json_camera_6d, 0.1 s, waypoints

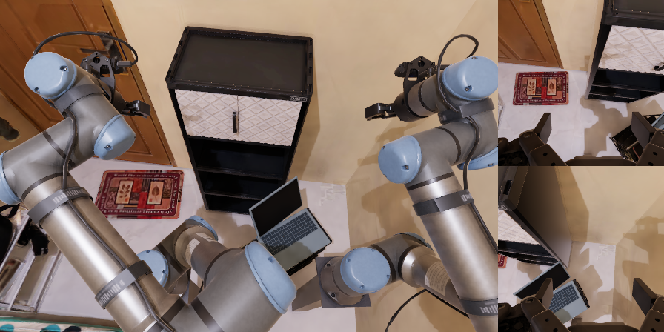R 381 -137 780, -2 4 100, 100 -1 2, 87. L -330 -142 764, 0 2 100, 100 0 0, 88. Camera 1870, 2 -51 -86
{"right": {"position": [0.381, -0.137, 0.780], "rotation": [-0.008, -0.999, 0.039, 1.000, -0.008, 0.016], "gripper": 0.087}, "left": {"position": [-0.330, -0.142, 0.764], "rotation": [0.002, -1.000, 0.024, 1.000, 0.002, 0.003], "gripper": 0.088}}

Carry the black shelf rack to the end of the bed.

{"right": {"position": [0.381, -0.137, 0.780], "rotation": [-0.008, -0.999, 0.039, 1.000, -0.008, 0.016], "gripper": 0.087}, "left": {"position": [-0.340, -0.105, 0.906], "rotation": [-0.169, -0.951, 0.260, 0.966, -0.212, -0.146], "gripper": 0.088}}
